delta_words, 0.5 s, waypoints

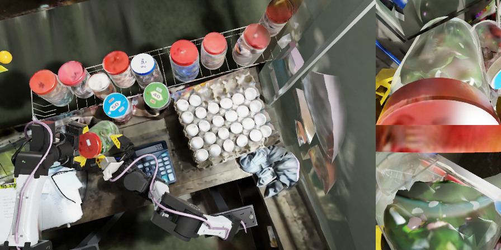R -294 1126 -27, -72 5 70, 63 -39 67, 91. L -356 1072 -17, 39 90 18, 13 -25 96, 94. Camera 1235, 0 100 5, 100 0 0

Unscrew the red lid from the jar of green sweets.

R right 0 tipaway 0 close 40 L right 1 up 7 near 2 tipaway 1 open 1
